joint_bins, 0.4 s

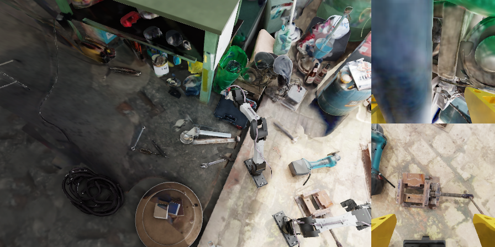R joints -12 77 97 -85 -5 -12, 271 -242 374, 44 0 -90, 3 -100 1, 94. L joints 85 123 101 -28 33 -59, 140 741 208, 59 48 -65, 47 45 76, 70. Camera -633 -22 1775, 17 41 -90, 93 -38 0

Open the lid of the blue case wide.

128 128 128 128 128 128 255 118 153 184 99 121 121 191
